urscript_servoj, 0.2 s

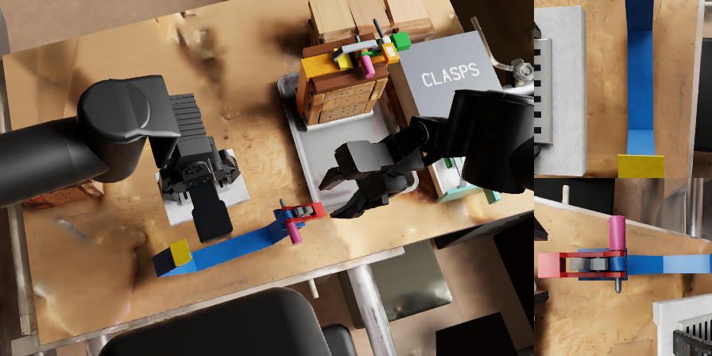R joints -92 -82 120 -124 -36 13 44, 311 -210 114, -4 61 -79, 100 7 0, 42. L joints -96 19 -113 -97 -3 -10 -68, 388 -5 128, -1 1 -100, -6 100 1, 83. Camera 118 -40 932, 30 -8 -95, -27 -96 0
servoj([-1.6090, -1.4285, 2.0985, -2.1581, -0.6215, 0.2264, 0.7730]) # right
rq_move(153) # right
servoj([-1.6763, 0.3380, -1.9750, -1.6917, -0.0449, -0.1732, -1.1809]) # left
rq_move(57) # left

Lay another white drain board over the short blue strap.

rq_move(154) # right
servoj([-1.6384, 0.2878, -1.9295, -1.6517, -0.0491, -0.1490, -1.2111]) # left
rq_move(155) # left
